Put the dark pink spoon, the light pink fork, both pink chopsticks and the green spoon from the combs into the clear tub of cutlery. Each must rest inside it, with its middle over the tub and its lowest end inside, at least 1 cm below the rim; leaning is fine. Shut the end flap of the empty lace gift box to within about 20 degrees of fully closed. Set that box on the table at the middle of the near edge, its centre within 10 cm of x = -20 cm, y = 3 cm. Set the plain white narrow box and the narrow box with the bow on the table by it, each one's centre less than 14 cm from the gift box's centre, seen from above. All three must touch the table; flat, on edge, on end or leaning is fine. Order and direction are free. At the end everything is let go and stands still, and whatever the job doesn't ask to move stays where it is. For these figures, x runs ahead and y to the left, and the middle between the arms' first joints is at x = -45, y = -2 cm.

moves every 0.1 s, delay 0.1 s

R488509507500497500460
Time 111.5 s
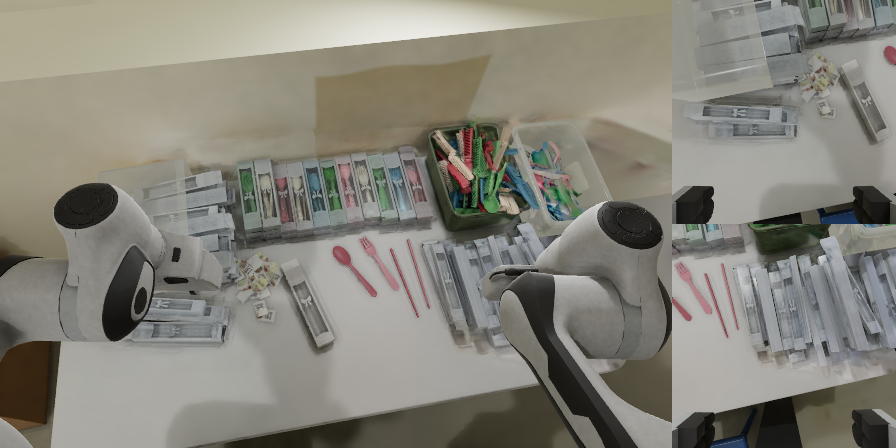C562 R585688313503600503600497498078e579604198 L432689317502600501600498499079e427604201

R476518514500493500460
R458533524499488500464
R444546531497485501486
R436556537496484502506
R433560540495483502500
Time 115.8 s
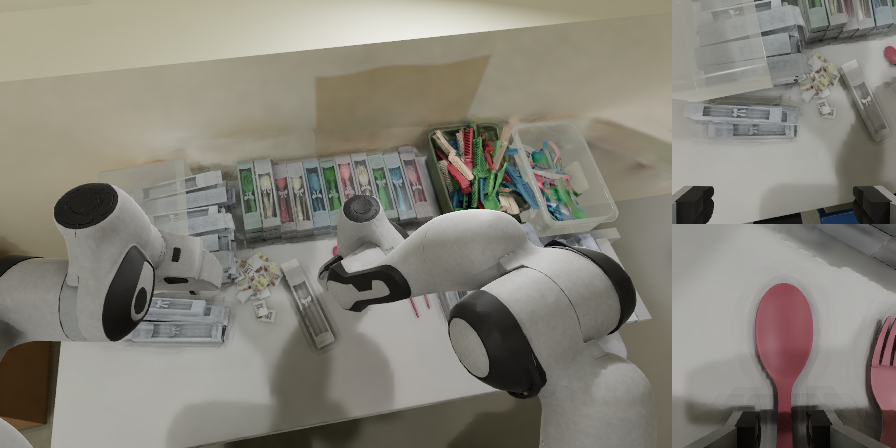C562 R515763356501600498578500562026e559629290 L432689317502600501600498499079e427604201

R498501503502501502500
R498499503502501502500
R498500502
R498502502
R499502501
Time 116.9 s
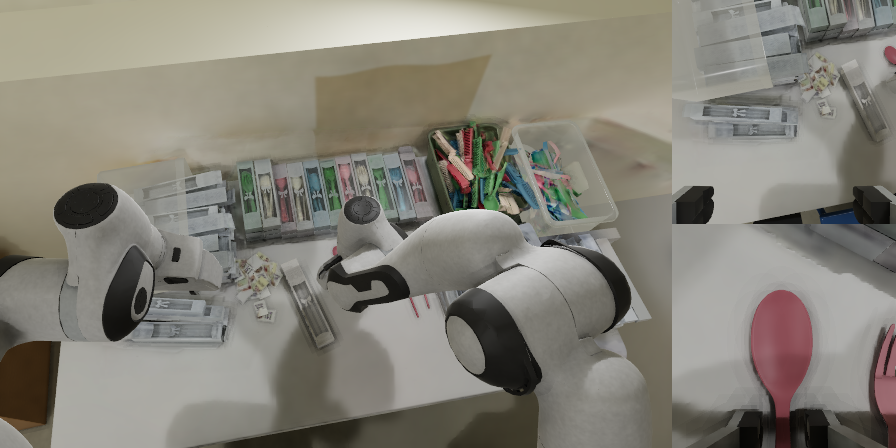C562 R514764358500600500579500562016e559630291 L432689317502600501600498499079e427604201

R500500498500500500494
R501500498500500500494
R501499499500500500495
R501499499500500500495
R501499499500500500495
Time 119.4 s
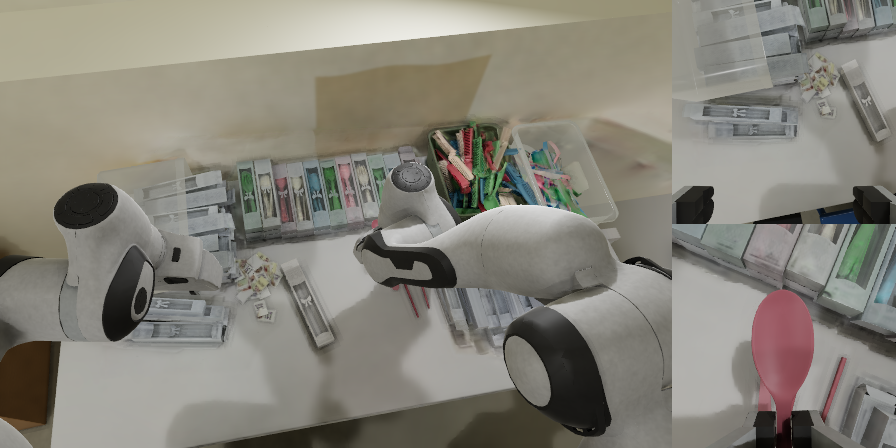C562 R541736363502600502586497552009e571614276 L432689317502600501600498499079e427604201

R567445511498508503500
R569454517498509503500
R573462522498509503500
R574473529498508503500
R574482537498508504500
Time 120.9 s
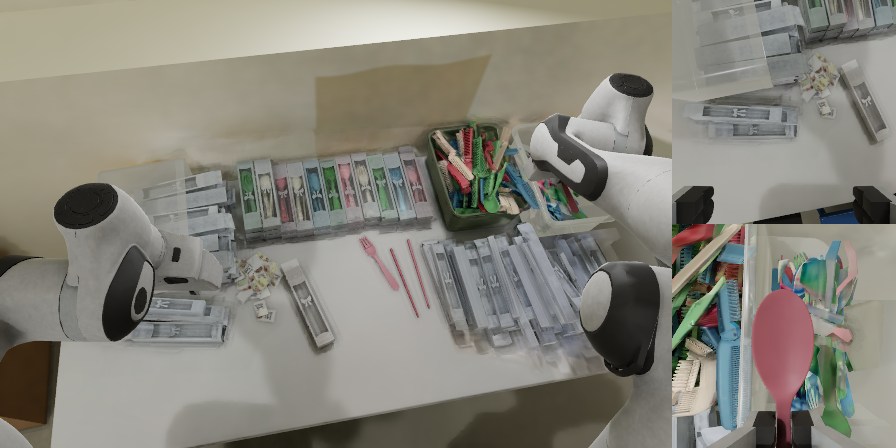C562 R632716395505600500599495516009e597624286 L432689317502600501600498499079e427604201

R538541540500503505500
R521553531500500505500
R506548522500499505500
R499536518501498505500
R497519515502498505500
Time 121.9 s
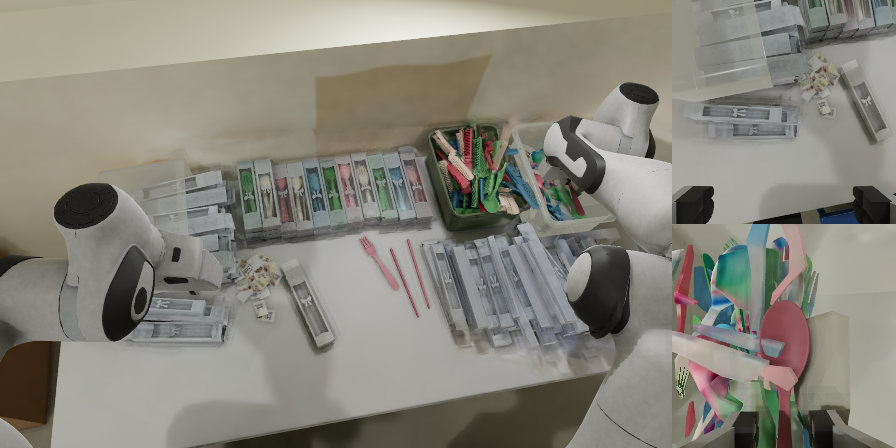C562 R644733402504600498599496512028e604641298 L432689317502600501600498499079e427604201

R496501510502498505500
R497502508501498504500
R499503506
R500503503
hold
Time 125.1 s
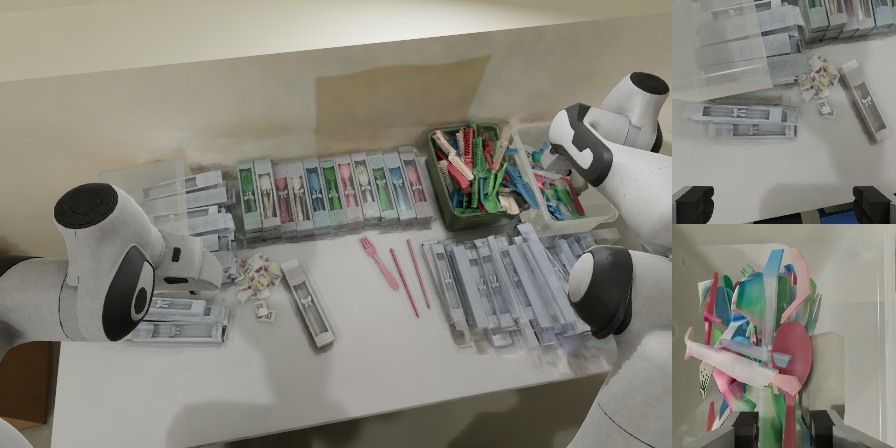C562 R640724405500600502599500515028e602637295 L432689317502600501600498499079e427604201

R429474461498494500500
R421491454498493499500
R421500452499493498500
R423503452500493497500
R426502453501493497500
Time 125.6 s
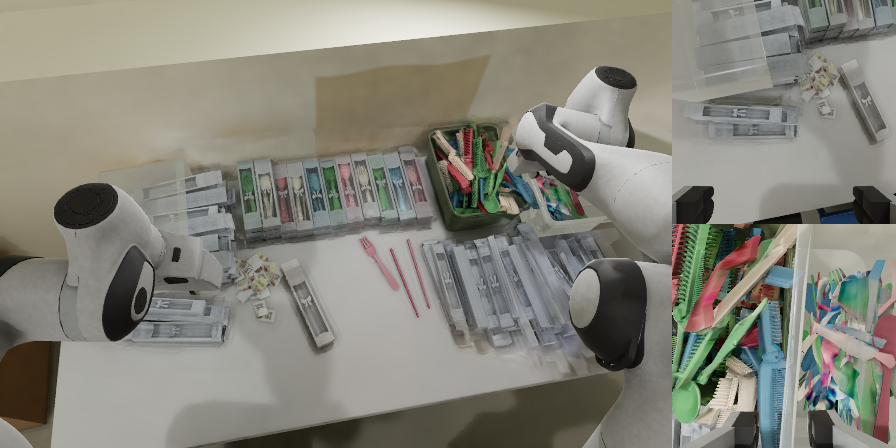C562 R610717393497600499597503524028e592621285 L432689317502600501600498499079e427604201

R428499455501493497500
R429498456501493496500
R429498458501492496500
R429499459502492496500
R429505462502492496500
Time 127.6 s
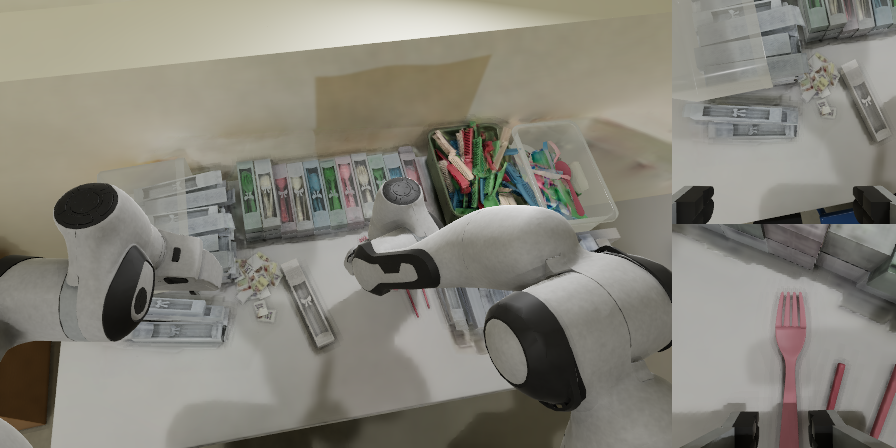C562 R530752360499600499584502554028e567621285 L432689317502600501600498499079e427604201

R498504510
R499505507
R499506504
R499505502
R500502501
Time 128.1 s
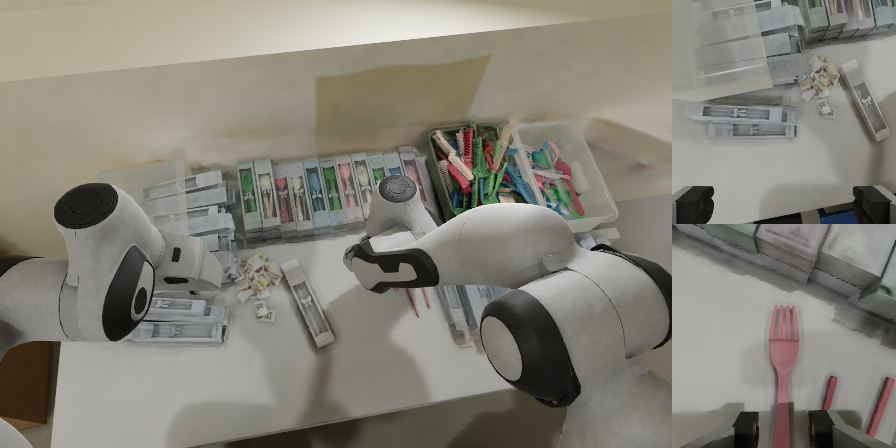C562 R530753363500600500584500554028e567622286 L432689317502600501600498499079e427604201

hold
R500498500
R500497499
R500498499
R500498499
R500498498
R501498498
R501498498
R501498498
R501498498
R501498498
R501498498
R501498498
R501498498
R501499498
R501499498
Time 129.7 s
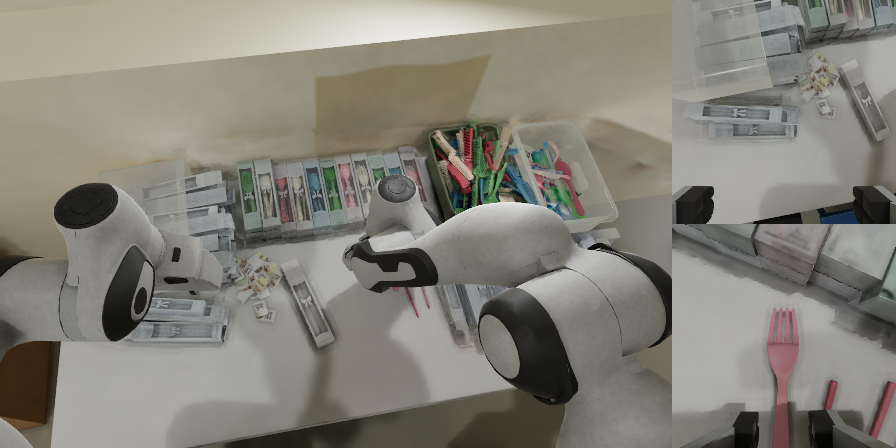C562 R530753363500600501584499554028e566623286 L432689317502600501600498499079e427604201

hold
hold
hold
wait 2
R500512500499502500500
R499524500499504500500
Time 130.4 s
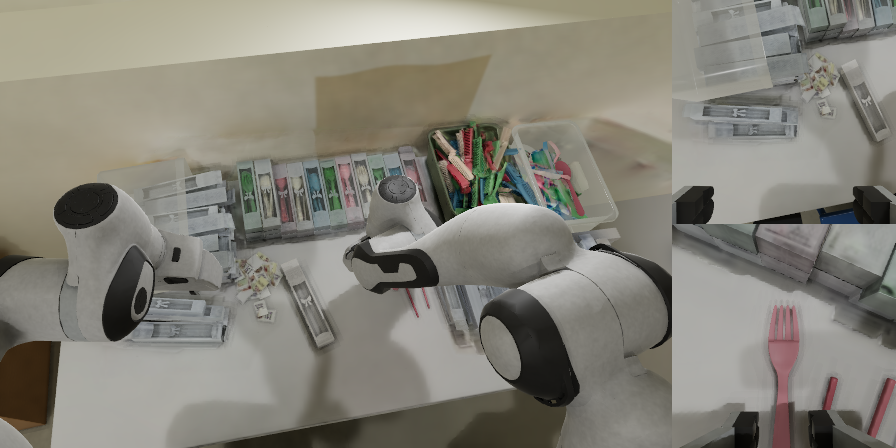C562 R530753363500600501584499554028e566623287 L432689317502600501600498499079e427604201

R499530500500504500500
R498534502
R497532503
R497527504
R497519506
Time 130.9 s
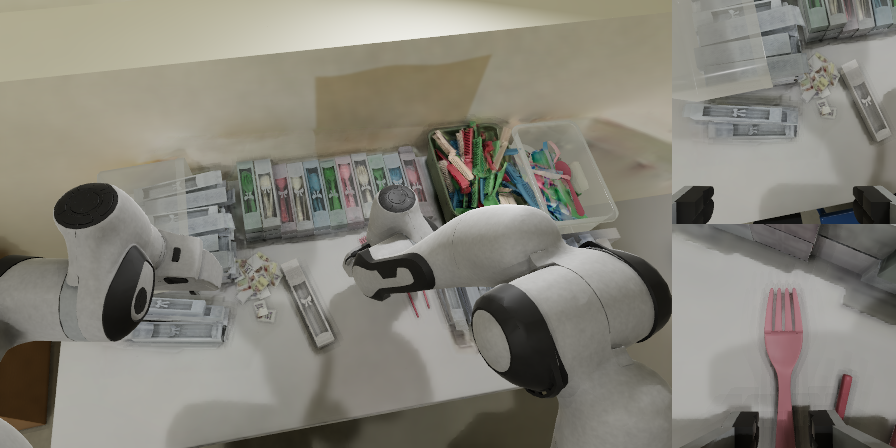C562 R530760361500600500586500551028e565626289 L432689317502600501600498499079e427604201

R497513508
R496509509
R496508509
R496509509
R496510508
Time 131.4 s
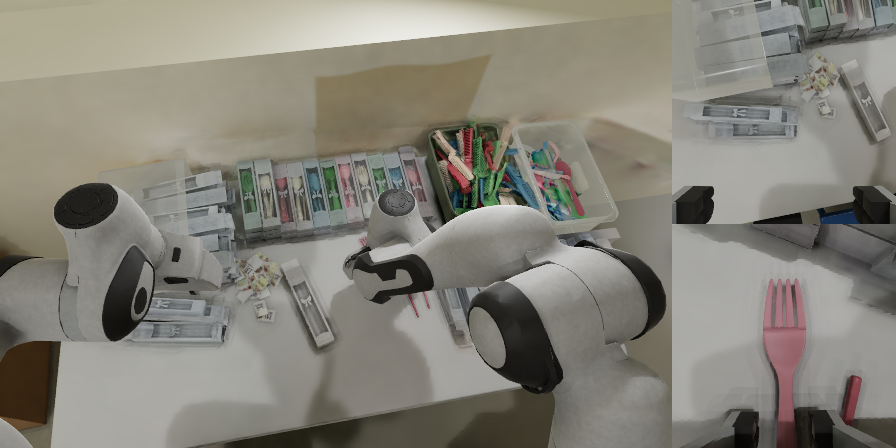C562 R530762361500600500586500551028e565627290 L432689317502600501600498499079e427604201

R497510507
R497509505
R498506504
R499504504
R499502503500500500495
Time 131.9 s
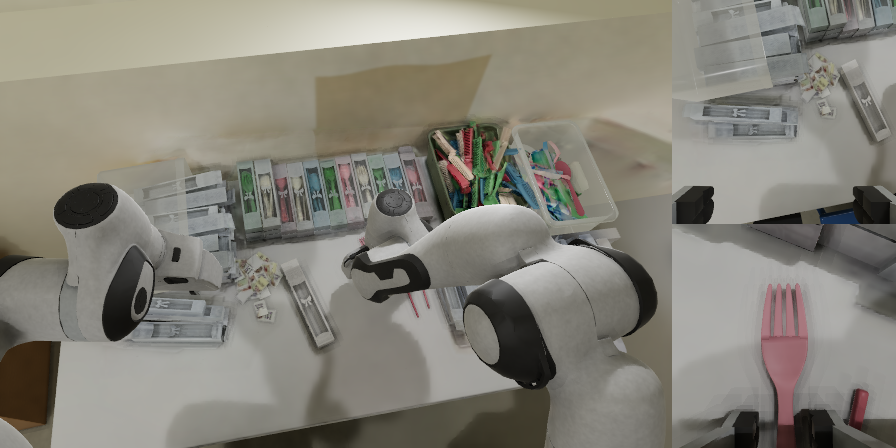C562 R530764362500600500586499551028e564629291 L432689317502600501600498499079e427604201

R500502502500500500495
R500501500500500500494
R500500500500500500494
R500500499500500500495
R500499500500500500495
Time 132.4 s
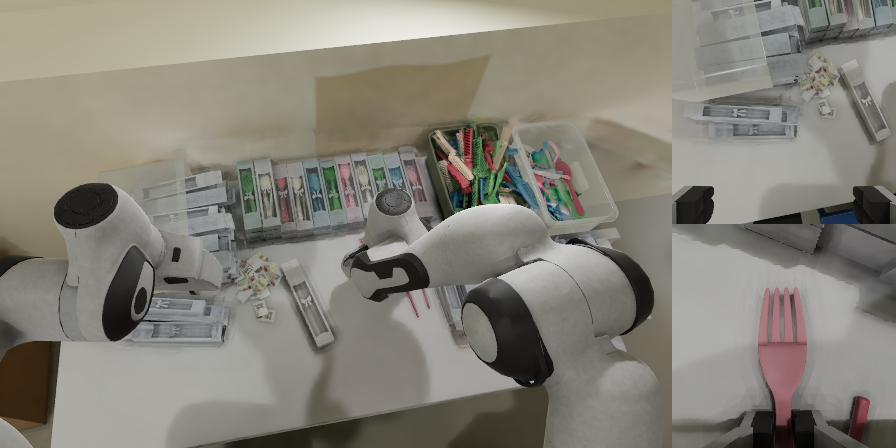C562 R530764363500600500586499551012e564630292 L432689317502600501600498499079e427604201

R500500500500500500495
R500500500500500500495
R500500500500500500495
R500500500500500500495
R500500500500500500495
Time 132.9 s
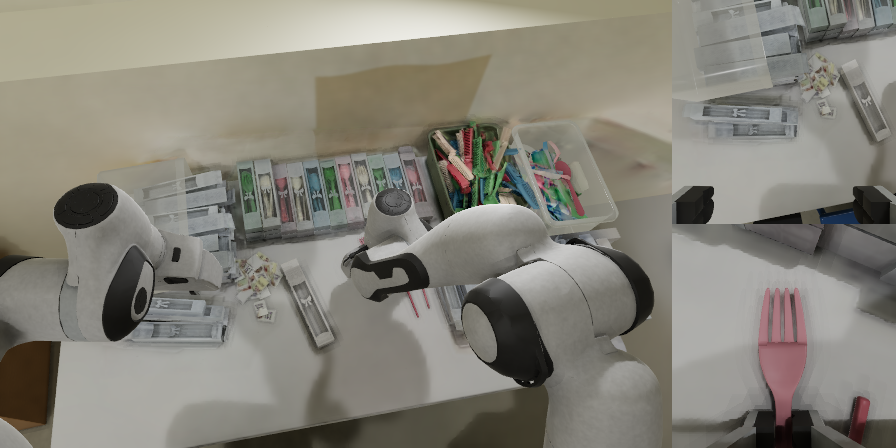C562 R529764363500600501586499551009e564630292 L432689317502600501600498499079e427604201

R500500499500500500507
hold
hold
hold
R503483500
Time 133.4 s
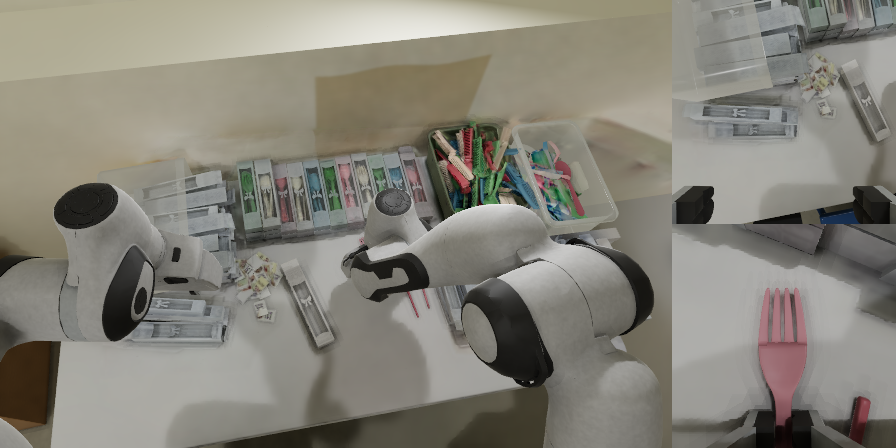C562 R529764363500600501586499551009e565628291 L432689317502600501600498499079e427604201

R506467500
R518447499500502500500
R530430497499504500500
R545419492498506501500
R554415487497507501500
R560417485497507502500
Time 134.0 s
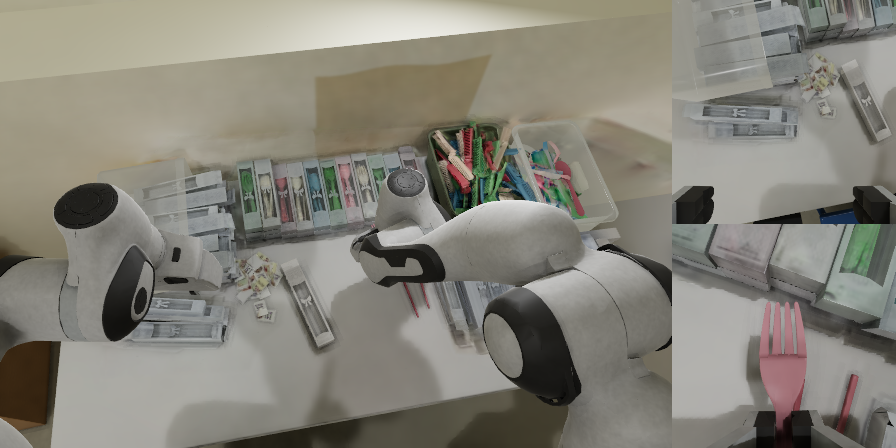C562 R539745367502600503589497546001e569619283 L432689317502600501600498499079e427604201

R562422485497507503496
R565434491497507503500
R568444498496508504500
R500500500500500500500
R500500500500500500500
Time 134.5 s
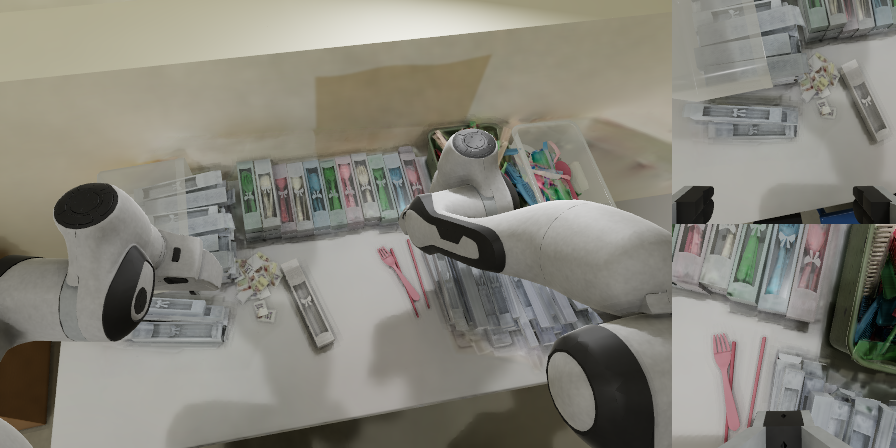C562 R563721369504600504593495537000e577608270 L432689317502600501600498499079e427604201

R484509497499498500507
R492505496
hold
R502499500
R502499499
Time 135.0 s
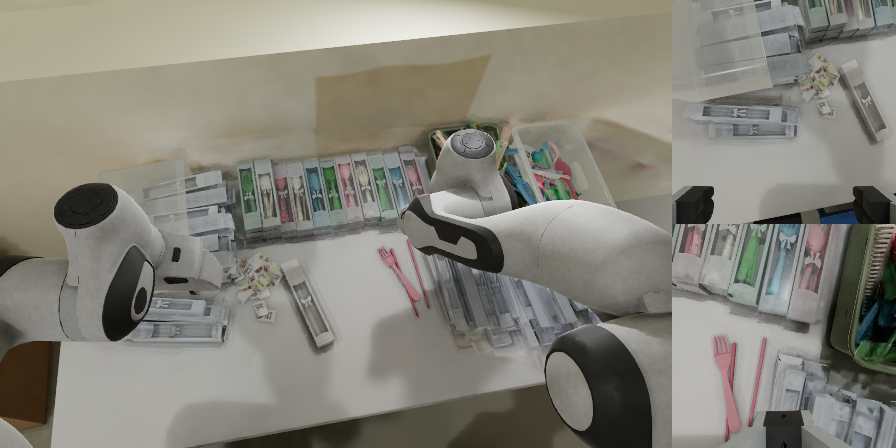C562 R559724369504600504592495538000e576609270 L432689317502600501600498499079e427604201

R502499499
R502499499
R491500486499498501527
R480500472499496501527
R468517458498493502518
R462532447498492502500
R468552451498492502500
R476567459498492502500
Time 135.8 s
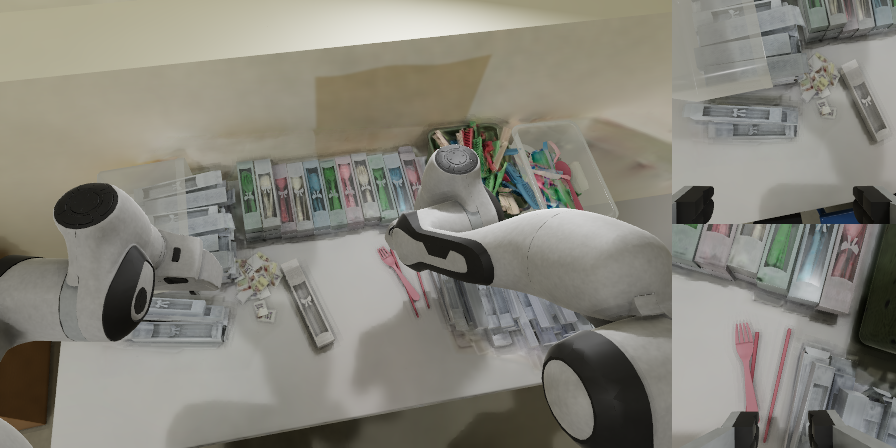C562 R549731359502600501589498545027e575610271 L432689317502600501600498499079e427604201

R484570472499493502500
R488569481499494502500
R493549490499496502500
R496528495
R498510500
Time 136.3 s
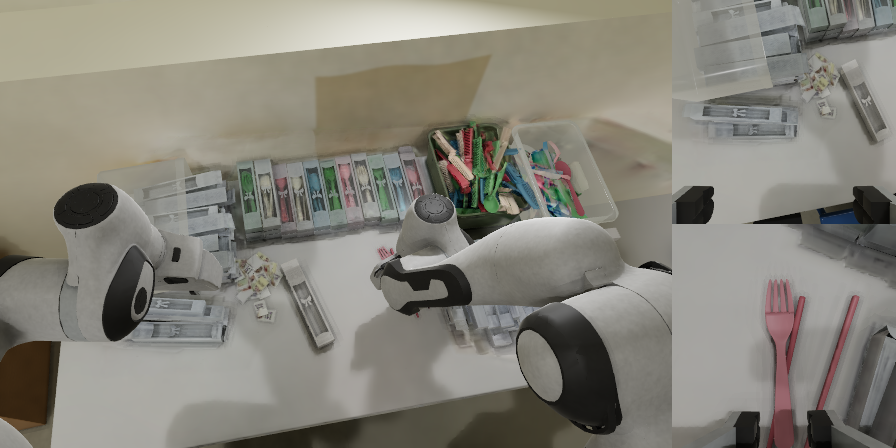C562 R544753350500600499586501551027e573615279 L432689317502600501600498499079e427604201

R499499503
R499496503
R500497501
R500498499
R501499498
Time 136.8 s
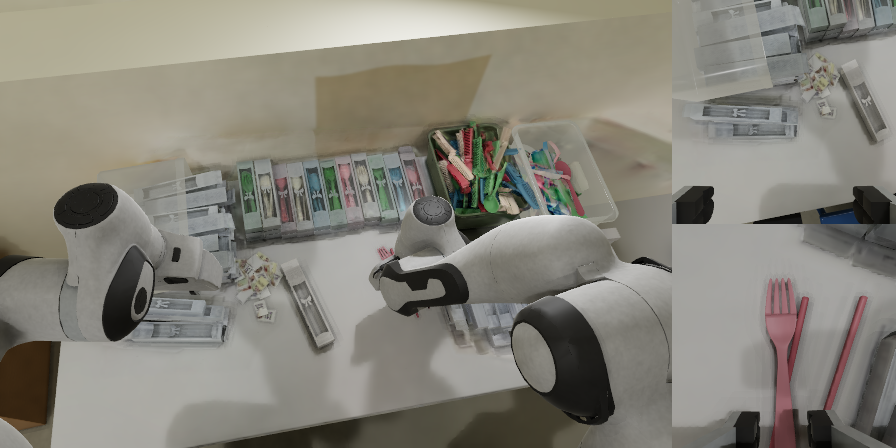C562 R544753351499600500586501551027e572616281 L432689317502600501600498499079e427604201

R501499498
R501499498
R501499498
R501499498
R501499497
R501499497
R501500497
hold
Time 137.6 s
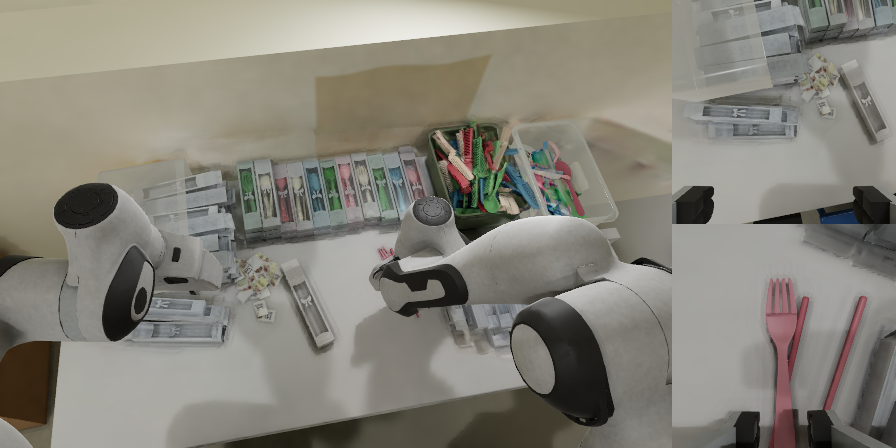C562 R544753351500600500586500552027e572616280 L432689317502600501600498499079e427604201

hold
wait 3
R499511501
R499523502500498500500
R499529502
R498534502
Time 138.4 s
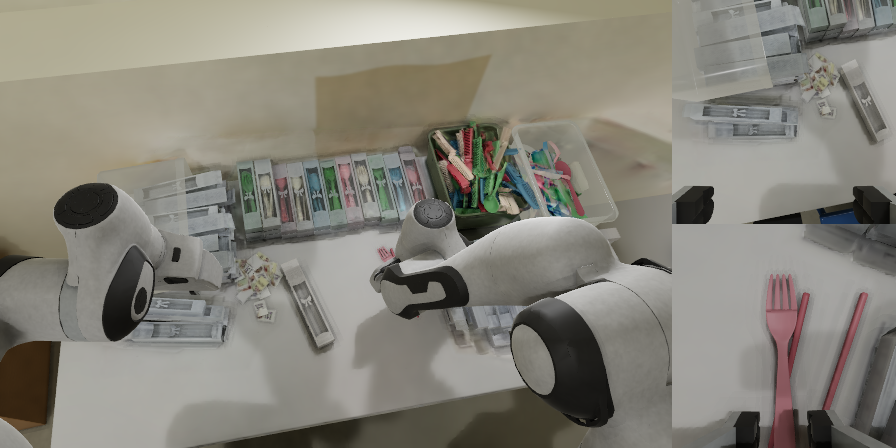C562 R545754350500600500585500553027e572617281 L432689317502600501600498499079e427604201

R497533503
R497528505
R496520507
R496514508
R496510509
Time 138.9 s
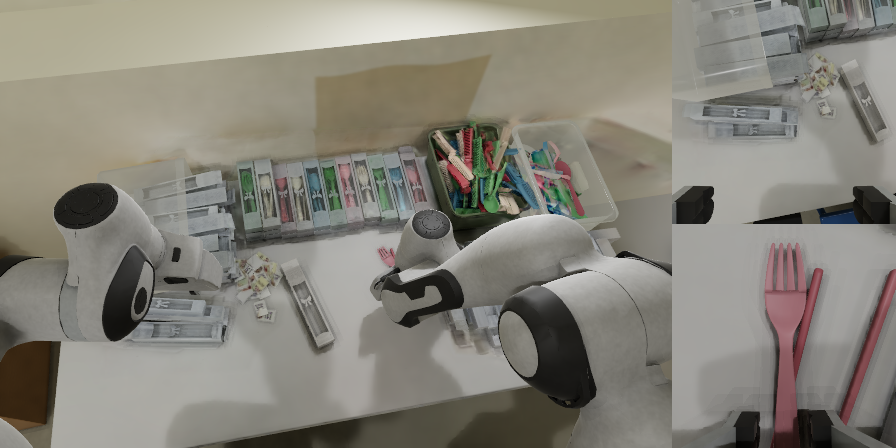C562 R545761349500600500584500553027e571620285 L432689317502600501600498499079e427604201

R496509508
R496510508
R497511507
R497511507
R497509505
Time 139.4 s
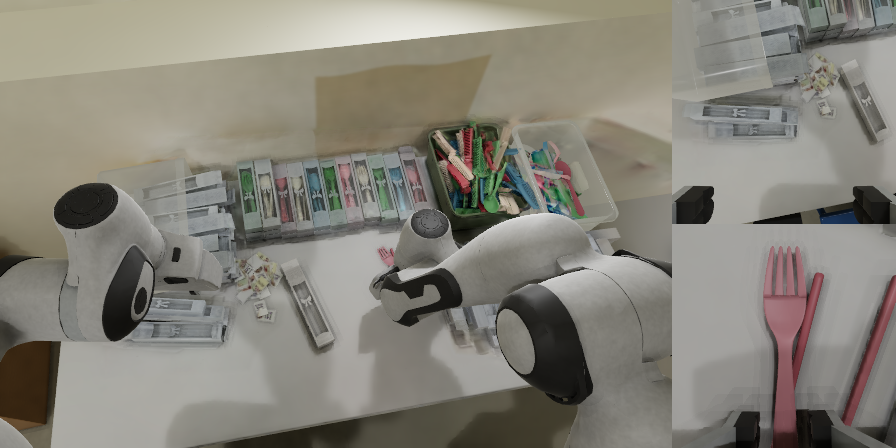C562 R544762350500600500584500554027e571621286 L432689317502600501600498499079e427604201

R498506504
R498504503
R499502502500501500495
R499502502500501500495
R499502501500501500494
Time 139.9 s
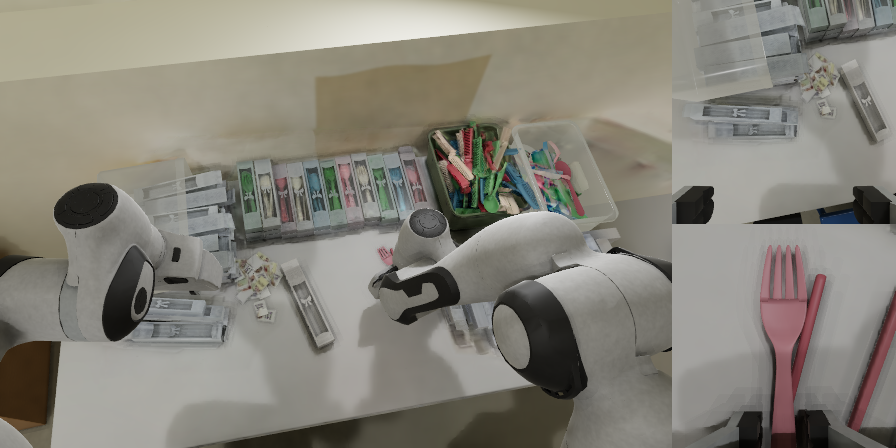C562 R544764351500600500584500554018e571623287 L432689317502600501600498499079e427604201

R499502500500501500494
R499501500500501500494
R500500500500501500495
R500500500500500500495
R500500500500500500495
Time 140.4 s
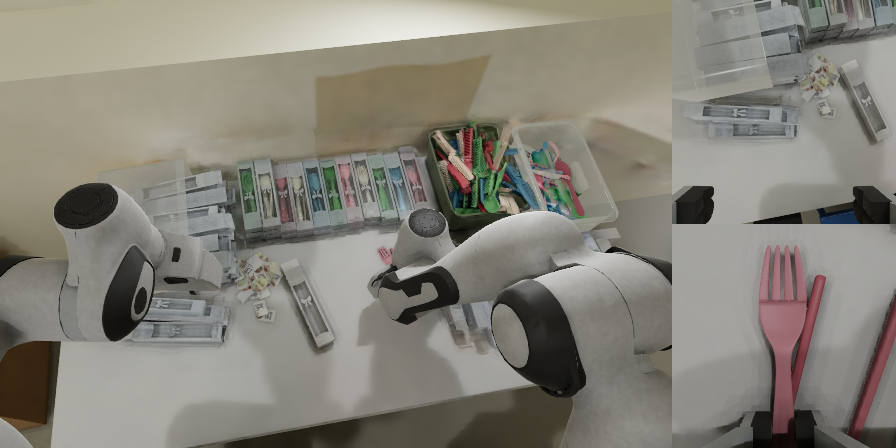C562 R544764351500600500585500553011e570623287 L432689317502600501600498499079e427604201

R500500500500500500507
hold
hold
hold
hold
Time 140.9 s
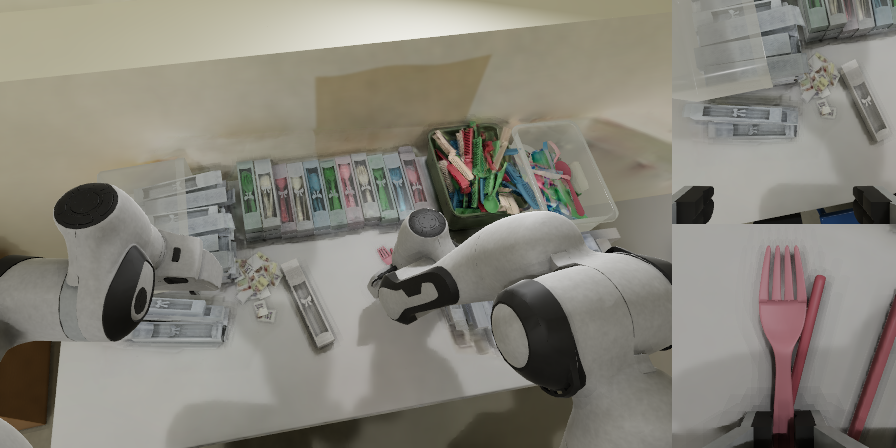C562 R544764351500600500585500553011e571621286 L432689317502600501600498499079e427604201

R502483500
R504465500
R513441499500502500500
R522420496499505500500
R534404493498507500500
R541397487498509501500
R551403489498509501500
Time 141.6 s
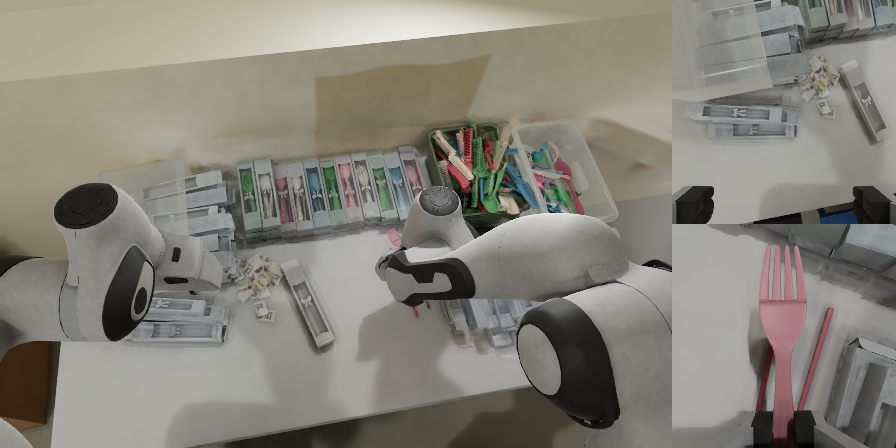C562 R551742356501600501588498547011e575613275 L432689317502600501600498499079e427604201

R557411492498509502500
R565433504498509502500
R571452516498509503500
R575474529497509504500
R575490539497509505500
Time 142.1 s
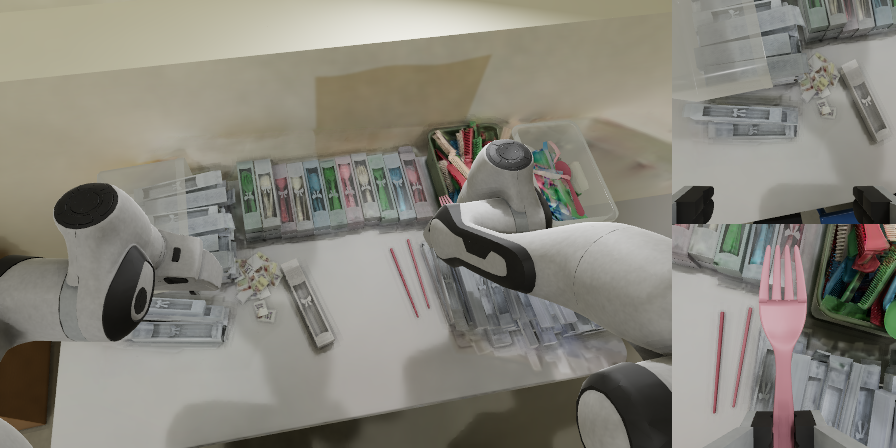C562 R576716361504600503593495535011e581604261 L432689317502600501600498499079e427604201

R573500546497508505500
R571506552497508505500
R569508555496508505500
R569507557497507506500
R569506558497507506500
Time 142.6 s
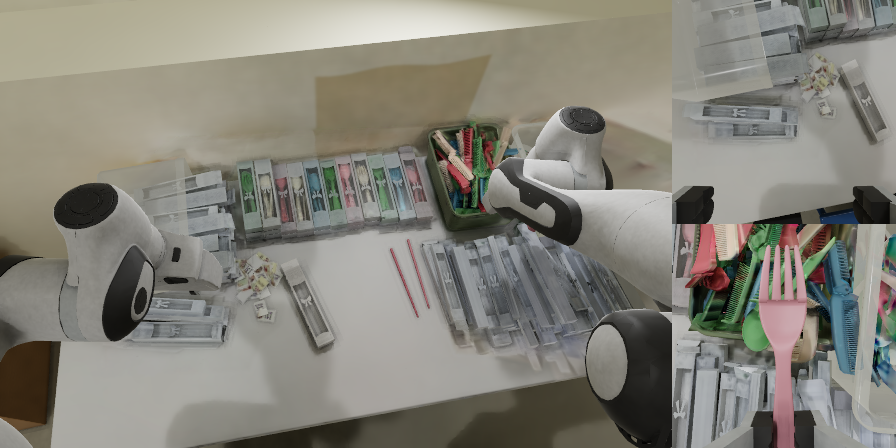C562 R607716378505600502597495523011e589611272 L432689317502600501600498499079e427604201

R570504558498507506500
R563512553498507506500
R556521550499506507500
R535536536499503507500
R518547525499501507500
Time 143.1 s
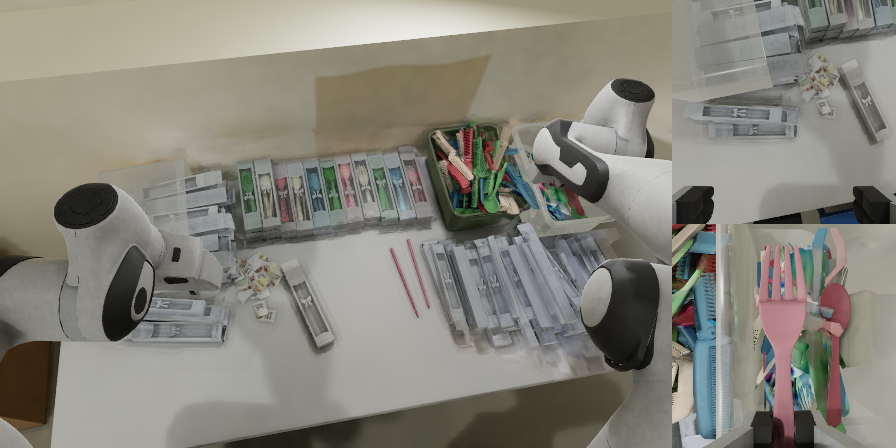C562 R634722394506600500599494513011e597625287 L432689317502600501600498499079e427604201

R504541514499499507500
R497528509500499507500
R495511507502499506500
R495499505502499506500
R495493504502499506514
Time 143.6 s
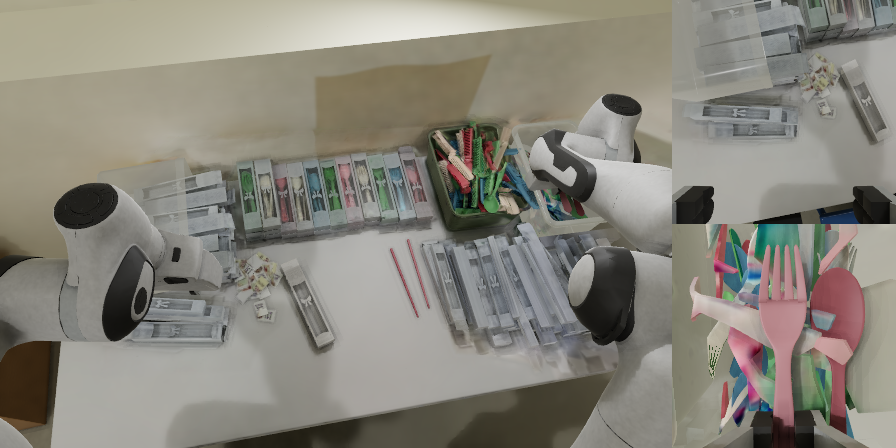C562 R636736397505600498599495513011e601635295 L432689317502600501600498499079e427604201

R494491503502499506513
R494492502502499506510
R494493501502499506500
R494494501502499506500
R495494501501499505500
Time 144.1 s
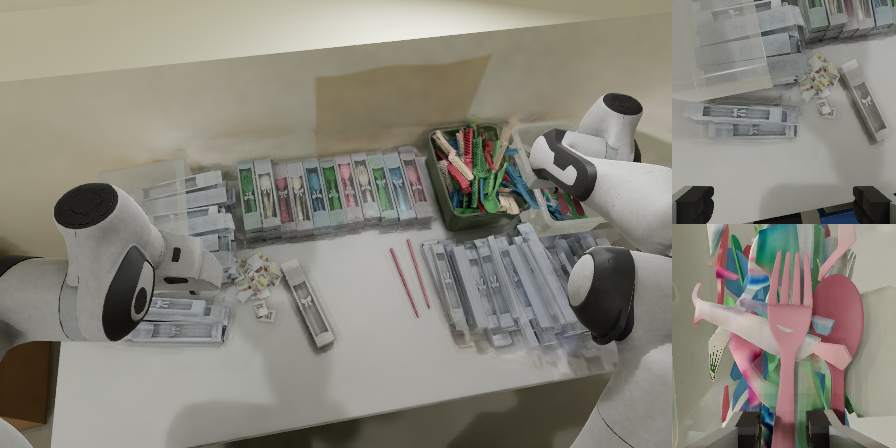C562 R635735398503600499599497513025e601635295 L432689317502600501600498499079e427604201

R497494500501499504500
R498495498
R499496497
R499498496
R499499496
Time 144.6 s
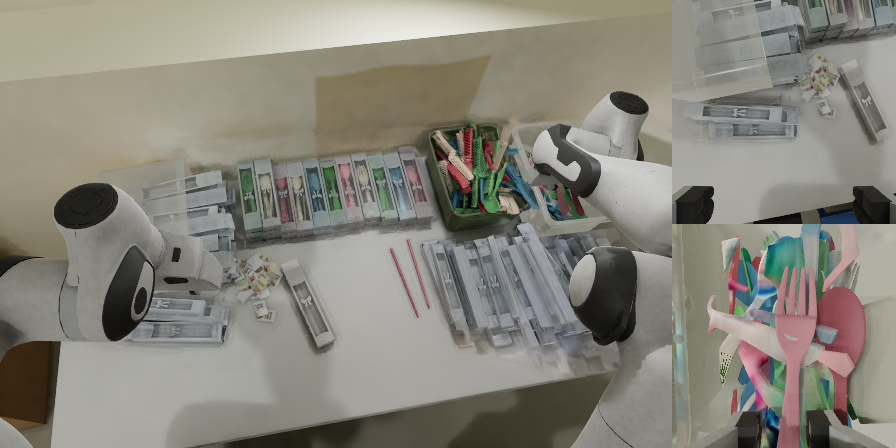C562 R635734399500600501599500514025e601635294 L432689317502600501600498499079e427604201

R499500496
R499501497
R499501497
R499500498
hold
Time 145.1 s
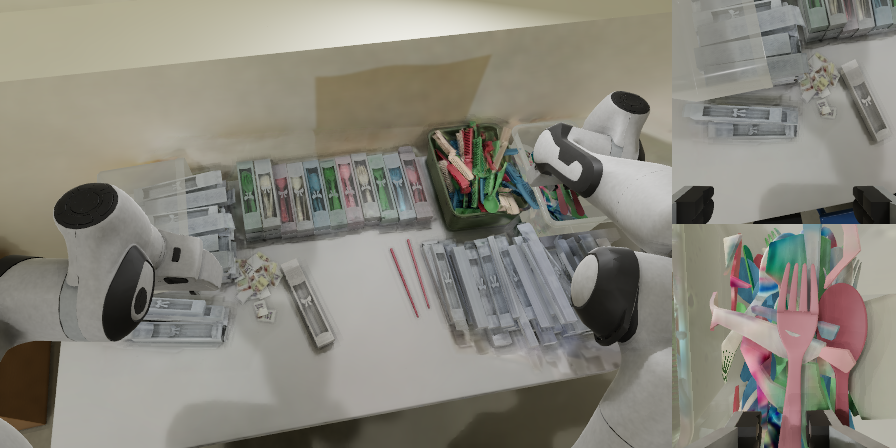C562 R635734398499600500599501514025e601634294 L432689317502600501600498499079e427604201

hold
hold
hold
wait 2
R500485500 L513511504500497500483
R500468500 L525523509500494500483
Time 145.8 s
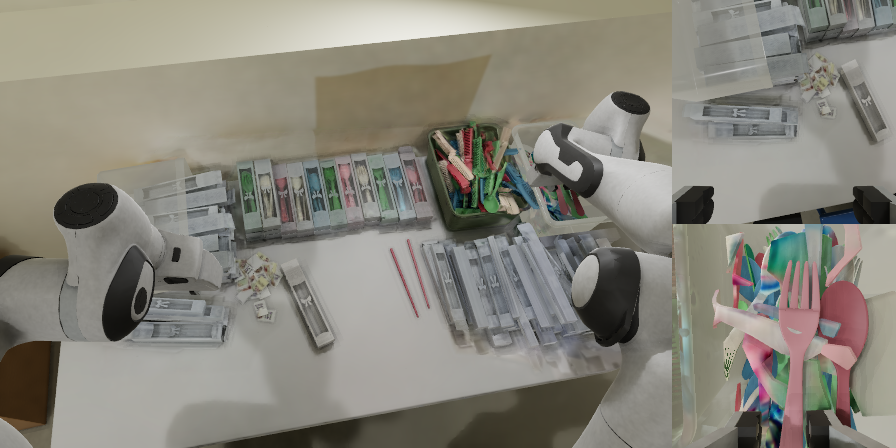C562 R635733398499600500599501514025e601632293 L432689317502600501600498499067e427604203

R482456494 L544540515500490500495
R465449488500501500500 L560554521499486500509
R442464479499502500524 L568564525498484500500
R426482471499503499524 L571568527498484500500
R418498467499503499514 L571569528497483499500
